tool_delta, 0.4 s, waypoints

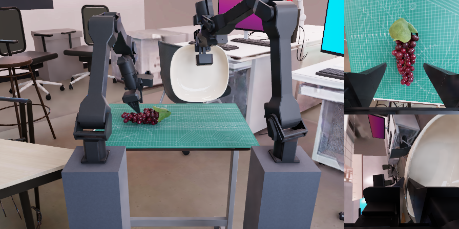R 106 204 1250, -9 39 92, 7 92 -38, 4. L -129 428 1174, 24 96 10, -3 11 -99, 85. Camera 509, 0 37 93, 100 0 0

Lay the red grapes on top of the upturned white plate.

R500500500500500500497 L500501555501500496501
